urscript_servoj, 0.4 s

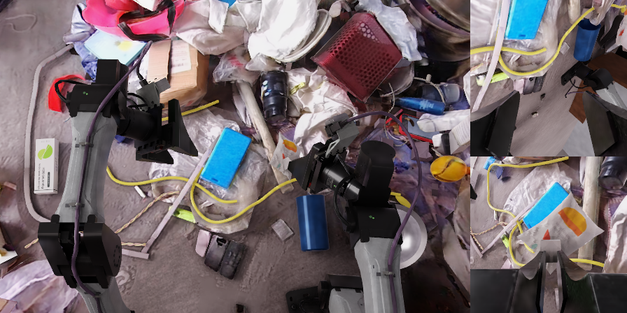R joints -14 56 40 -20 -42 6, 285 -184 179, 75 49 -44, 27 -84 -48, 12. L joints -11 121 115 -82 43 -2, 349 45 176, -10 -67 -74, -12 -73 68, 74. Camera 60 -18 1040, 29 -5 -96, -18 -98 0
servoj([-0.2494, 0.9798, 0.7049, -0.3544, -0.7245, 0.1101]) # right
rq_move(220) # right
servoj([-0.1914, 2.1057, 2.0082, -1.4315, 0.7420, -0.0397]) # left
rq_move(39) # left

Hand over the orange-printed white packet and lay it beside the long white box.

servoj([-0.1750, 0.8898, 0.6384, -0.3146, -0.8763, 0.1610]) # right
rq_move(255) # right
servoj([-0.2903, 2.1737, 2.0694, -1.5250, 0.9075, -0.1635]) # left
rq_move(37) # left
